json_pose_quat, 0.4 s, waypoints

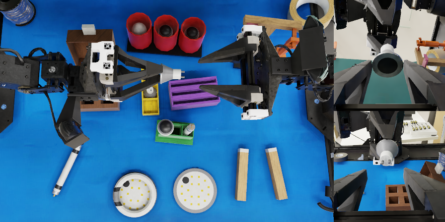R 1 -64 287, 0 100 0, 100 0 0, 39. L -1 20 281, -1 -100 -1, -9 1 -100, 33. Camera -145 21 757, 17 -4 -98, -1 -100 4
{"right": {"position": [0.001, -0.064, 0.287], "rotation": [0.501, -0.500, -0.500, -0.500], "gripper": 0.039}, "left": {"position": [-0.001, 0.020, 0.281], "rotation": [0.033, 0.029, -0.710, 0.703], "gripper": 0.033}}

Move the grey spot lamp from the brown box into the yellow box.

{"right": {"position": [0.004, -0.021, 0.289], "rotation": [0.490, -0.511, -0.494, -0.504], "gripper": 0.038}, "left": {"position": [-0.001, 0.021, 0.284], "rotation": [0.034, 0.030, -0.708, 0.705], "gripper": 0.026}}
